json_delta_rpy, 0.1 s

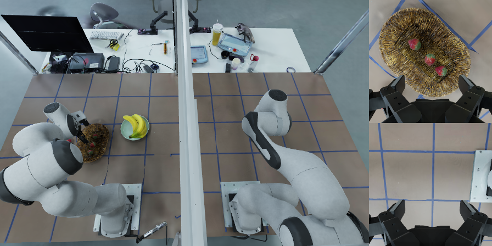R 329 -372 321, -1 -1 -100, -100 -1 1, 85. L 380 589 167, 0 0 -100, -75 -66 0, 85. Camera -101 12 1244, 47 -3 -88, -2 -100 2

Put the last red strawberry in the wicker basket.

{"done": true}
